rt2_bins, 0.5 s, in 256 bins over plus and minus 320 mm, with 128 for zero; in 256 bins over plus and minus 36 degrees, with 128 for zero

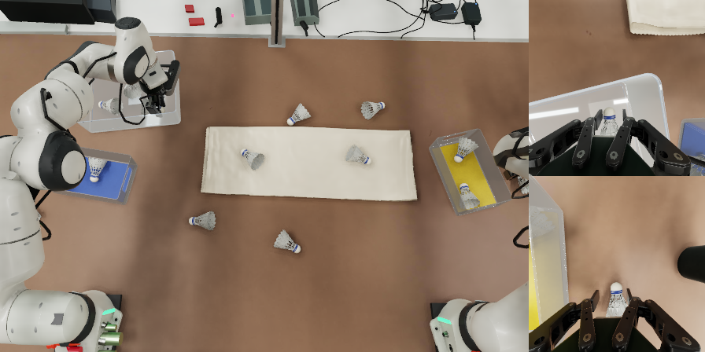R 460 -784 29, 6 -18 -98, 30 -94 19, 60. L 677 400 30, -21 1 -98, -97 9 21, 46. Camera 11 14 1241, 33 2 -94, 2 -100 -1

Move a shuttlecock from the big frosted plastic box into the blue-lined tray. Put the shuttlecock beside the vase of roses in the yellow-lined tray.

0 128 128 128 129 128 129 254 128 128 128 128 129 128 255
